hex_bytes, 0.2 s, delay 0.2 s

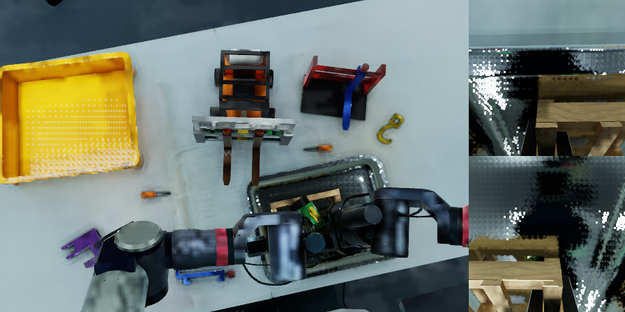R 243 972 22, -19 98 -4, 20 0 -98, 14. L 140 974 1, 19 98 5, -20 -1 98, 14. Camera 992, 0 98 21, 100 0 0

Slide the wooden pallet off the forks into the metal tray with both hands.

8038088038008008005E17FE7FF7FC7F18057ED64F
